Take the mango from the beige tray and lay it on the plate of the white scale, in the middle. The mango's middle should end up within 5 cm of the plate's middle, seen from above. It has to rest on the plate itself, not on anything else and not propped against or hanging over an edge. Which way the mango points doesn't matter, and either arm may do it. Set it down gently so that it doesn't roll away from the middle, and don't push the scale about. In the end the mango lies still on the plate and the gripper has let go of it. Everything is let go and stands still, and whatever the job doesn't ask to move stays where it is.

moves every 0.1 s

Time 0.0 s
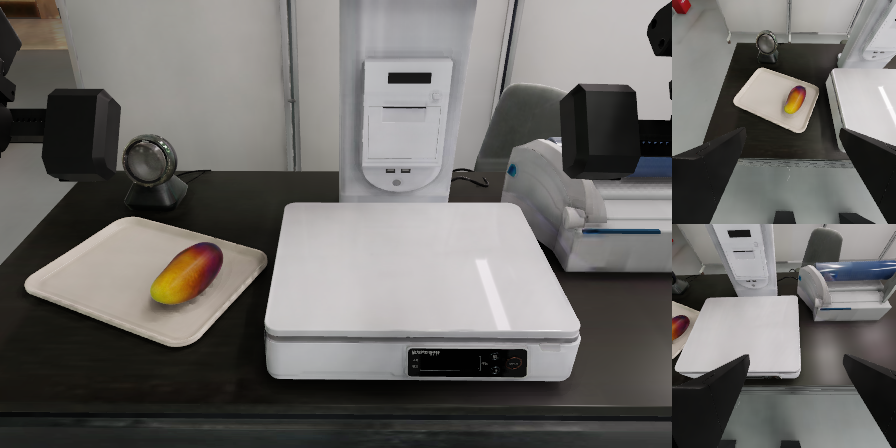C531 R562545349498565576600502500087 L436546350499567574600500502087

L500502503
L500505506500501500500
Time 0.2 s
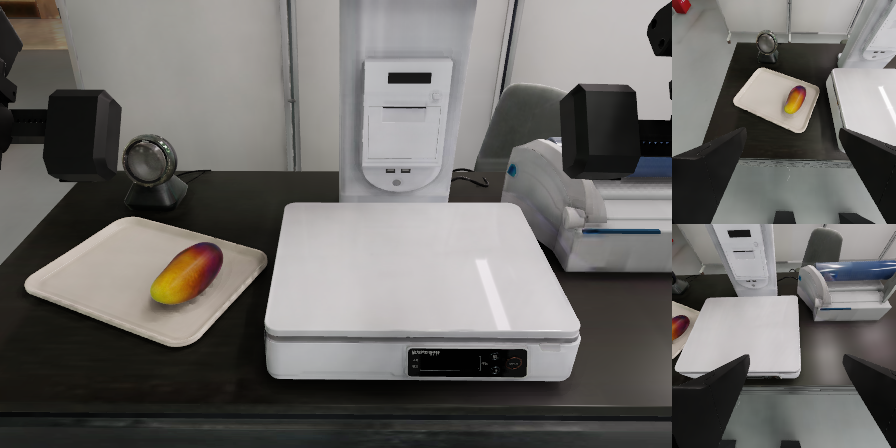C531 R562545349498565576600502500087 L436547351499567574600500502086

L501516520500504500500
L503525533501507500500
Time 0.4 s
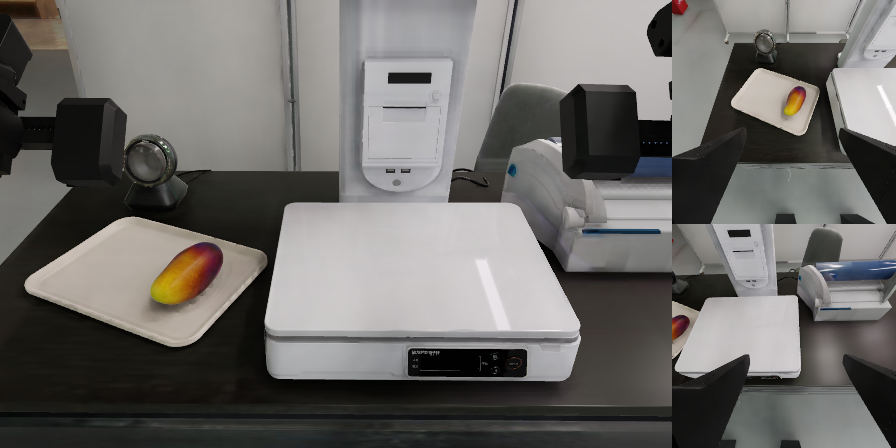C531 R562545349498565576600502500087 L436549353500567574600500500086

L503538546501510500500
L504544553501512500500
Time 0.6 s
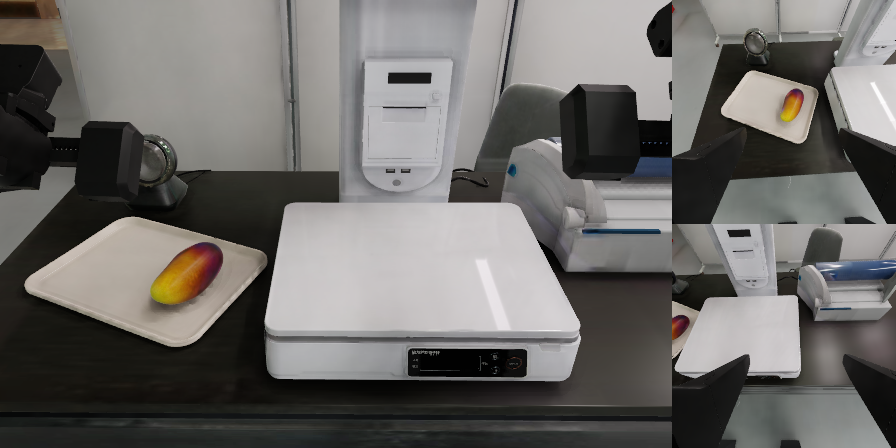C531 R562545349498565576600502500087 L436556362505566575600500494086

L505550555501512500500
L506551555501512501500
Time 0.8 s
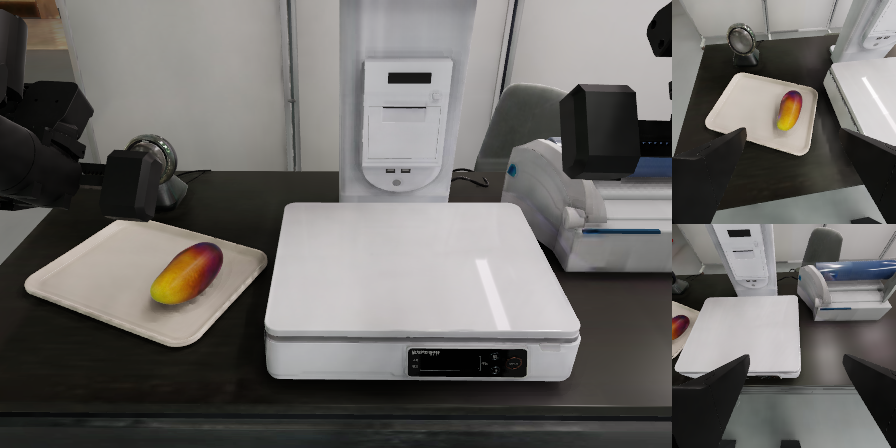C531 R562545349498565576600502500087 L436566373511566574599500485086

L507551551501512501500
L508552548501512500500
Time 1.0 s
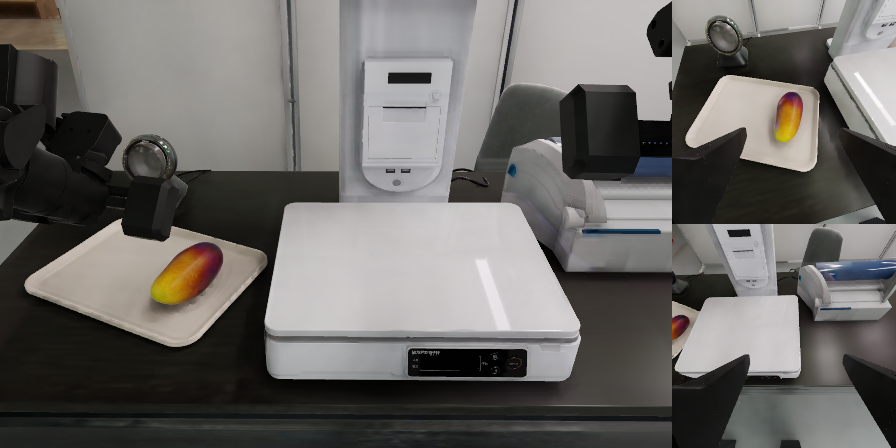C531 R562545349498565576600502500087 L438580386519566573597500475086

L508548540501510500500
L507543533502509500500
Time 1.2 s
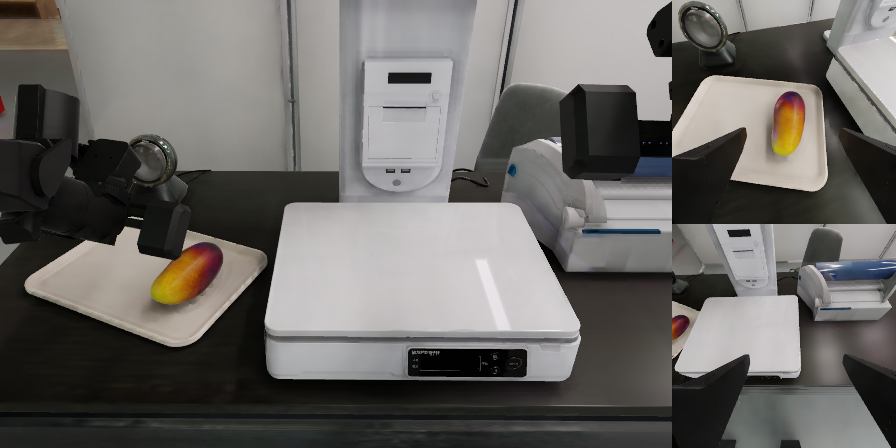C531 R562545349498565576600502500087 L439590393524566572595500469086

L506532522501506500500
L506524515500504500500
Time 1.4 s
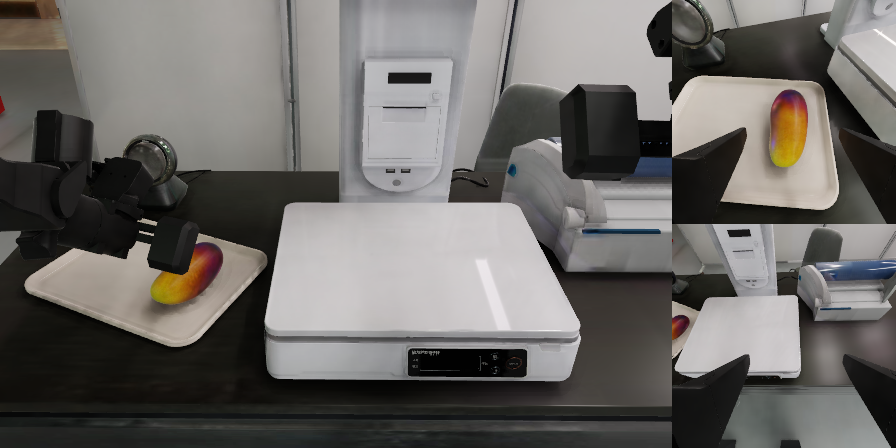C531 R562545349498565576600502500087 L440597397527565571594500465086

L504512508
L502505504
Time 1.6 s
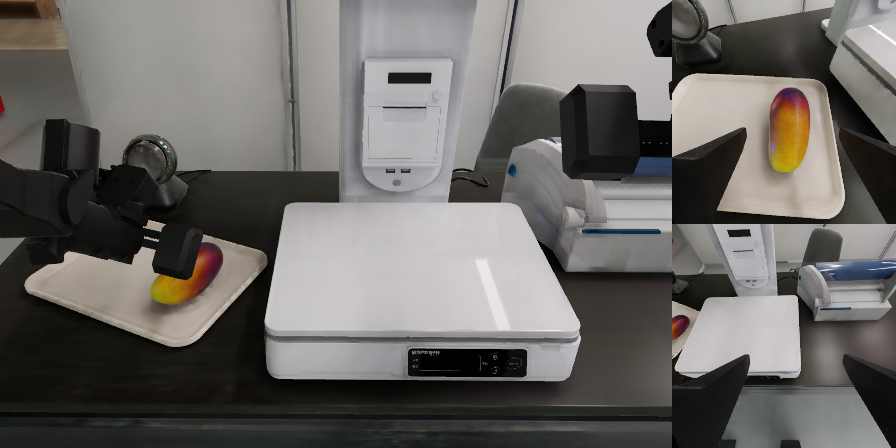C531 R562545349498565576600502500087 L441599398527565571593500464086

L501501502
hold
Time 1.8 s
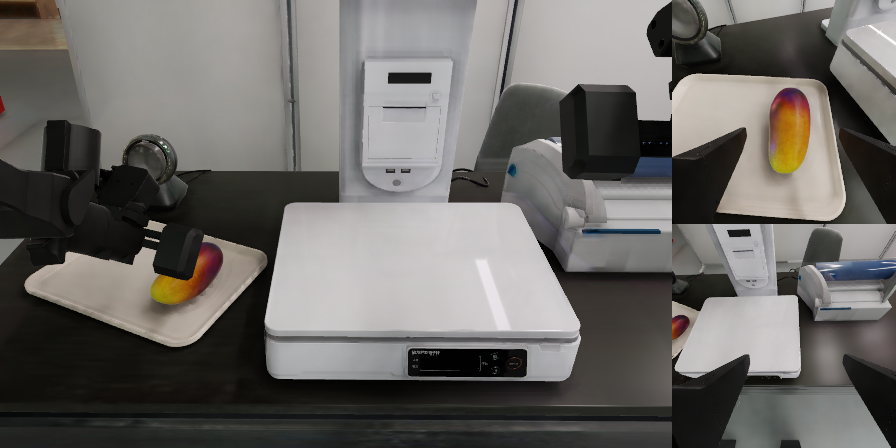C531 R562545349498565576600502500087 L441599399527565571593500464086

hold
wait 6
L501502503
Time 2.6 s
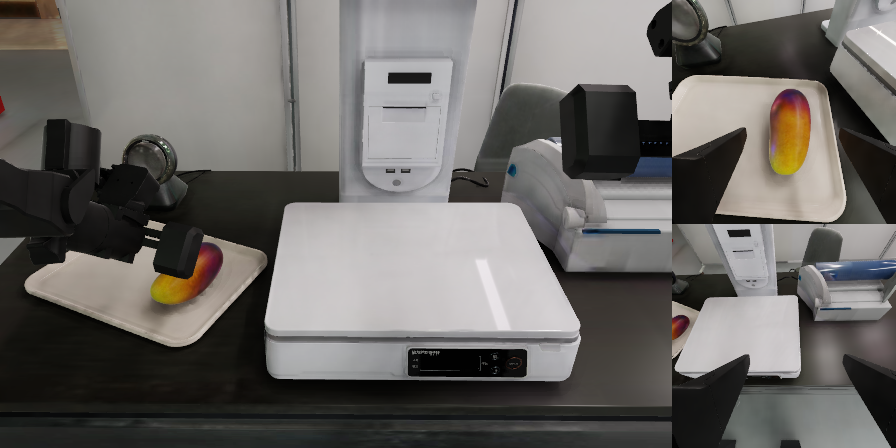C531 R562545349498565576600502500087 L441599399527565571593500464086

L503507504
L504518510500501500500
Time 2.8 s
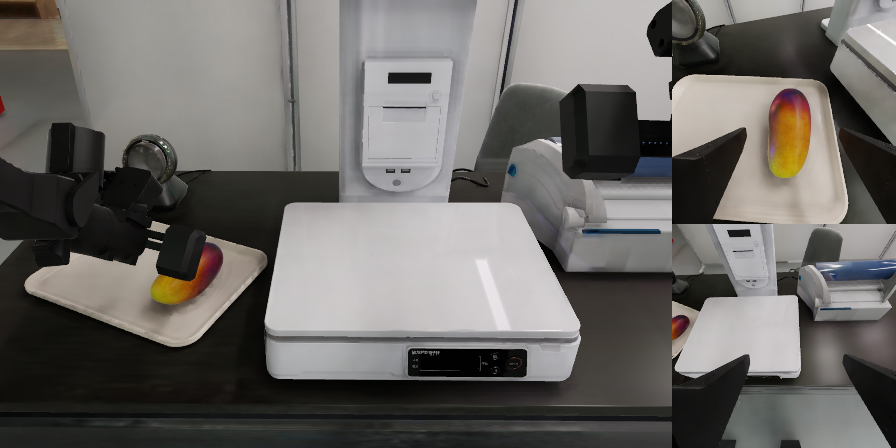C531 R562545349498565576600502500087 L441601400527565571593500464086

L505526515
L506531516501501500500
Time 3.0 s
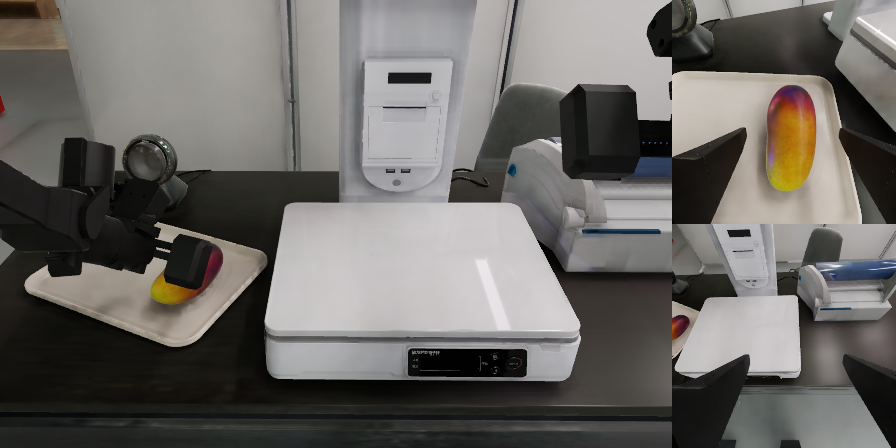C531 R562545349498565576600502500087 L442606402528565571593500463086

L507530515
L505524512
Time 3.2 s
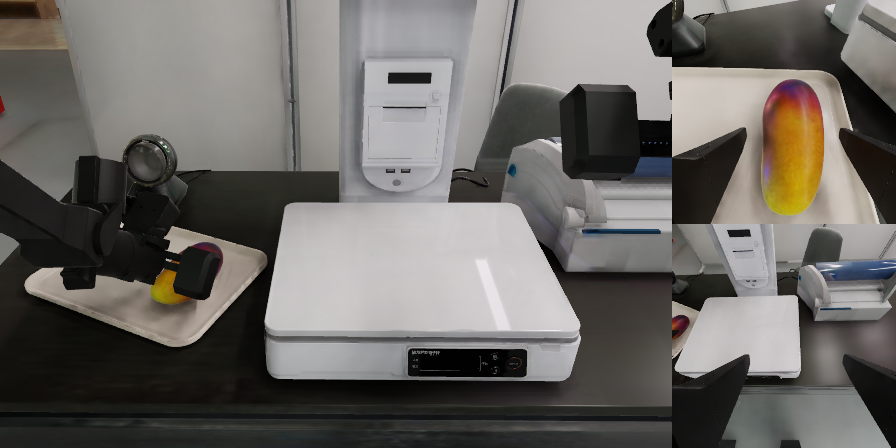C531 R562545349498565576600502500087 L443612405528564571593501462086

L503519509
L502510506
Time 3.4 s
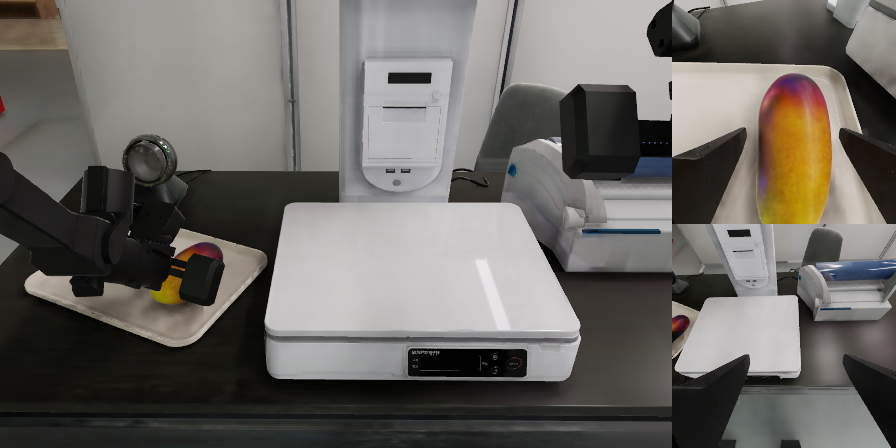C531 R562545349498565576600502500087 L444616407528565571593501462086

L501506503
L500502501500501500494
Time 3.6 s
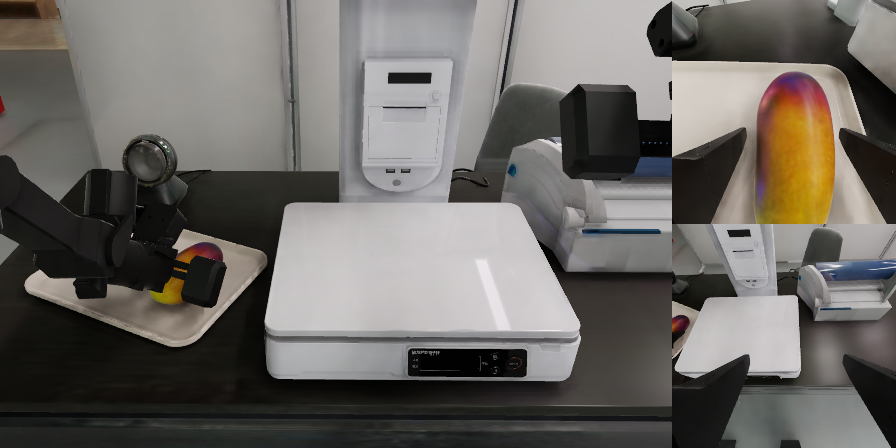C531 R562545349498565576600502500087 L444617408528564571593501462084

L500500500500501500494
L500500500500500500488
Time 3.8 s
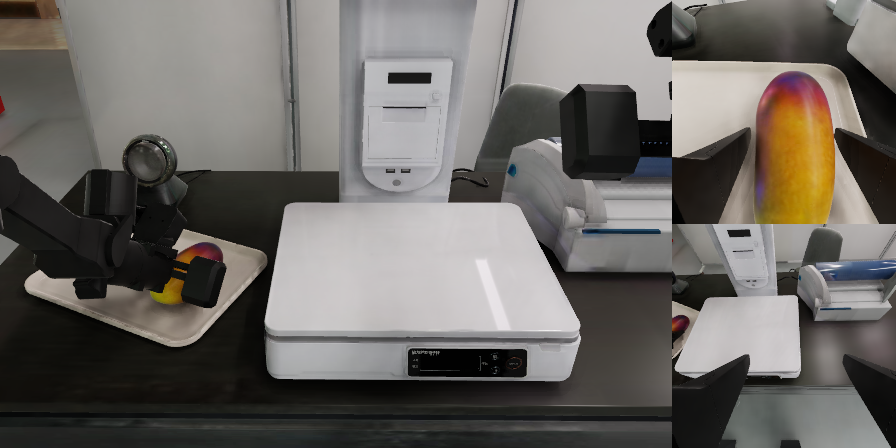C531 R562545349498565576600502500087 L444617408529565571592501462076

L500500500500500500488
L499500500500500500488
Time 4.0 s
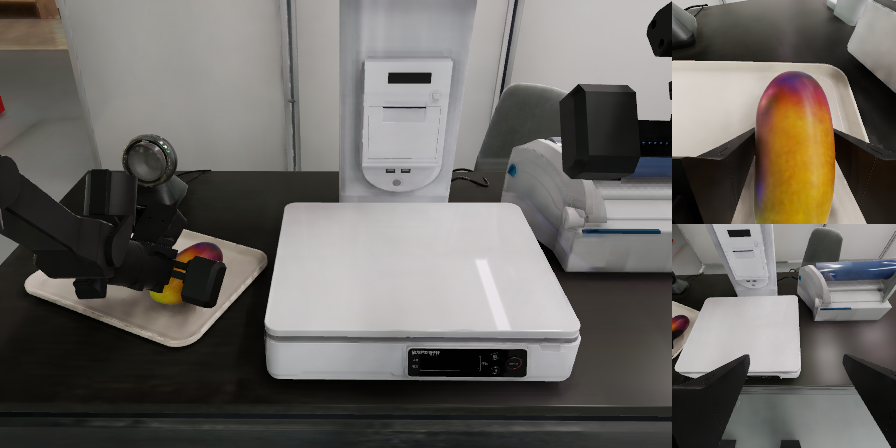C531 R562545349498565576600502500087 L444617408529565571592501462063

L500500500500500500488
L500500500500500500494
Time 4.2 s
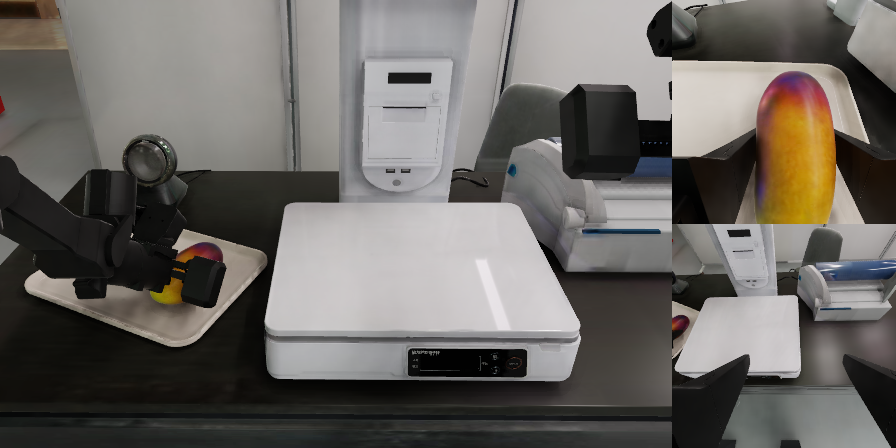C531 R562545349498565576600502500087 L444617408529565571592501462059

L501500500500500500488
L501500500500500500488
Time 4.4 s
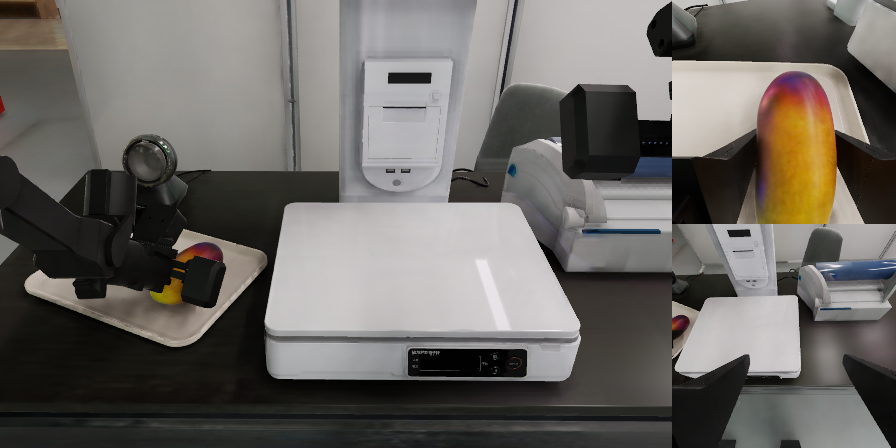C531 R562545349498565576600502500087 L444617408529565571592501462056

L500500500500500500488
L499500500500500500488
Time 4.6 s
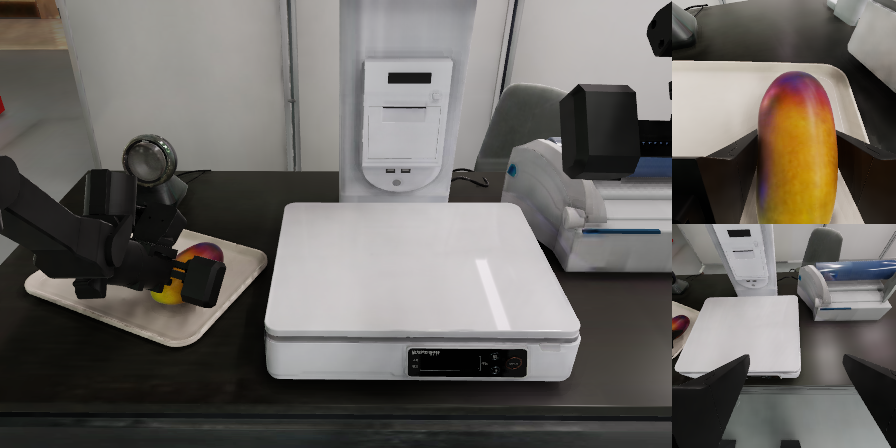C531 R562545349498565576600502500087 L444617408529565571592501462054

L500499500500500500494
L500500500500500500494
